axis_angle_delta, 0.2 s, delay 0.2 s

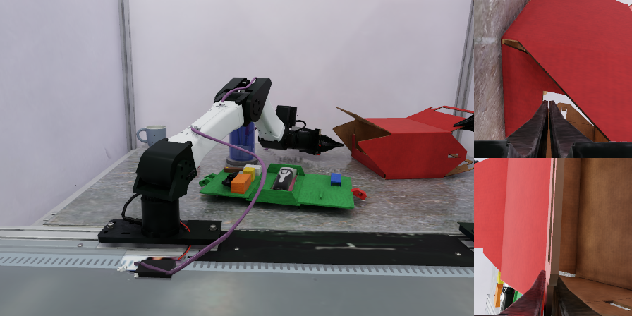R 387 -386 139, 71 67 -22, 7 -38 -92, 3. L 544 -114 47, 39 -91 -14, 10 -11 99, 0. Camera -551 157 300, 96 4 -26, 4 -100 0

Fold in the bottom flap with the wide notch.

right position: 0.1 0.2 0.0; rotation: -0.82 -0.52 0.22 0.6; gripper: 0.0
left position: -0.3 -0.3 3.5; rotation: -0.42 -0.88 -0.24 3.8
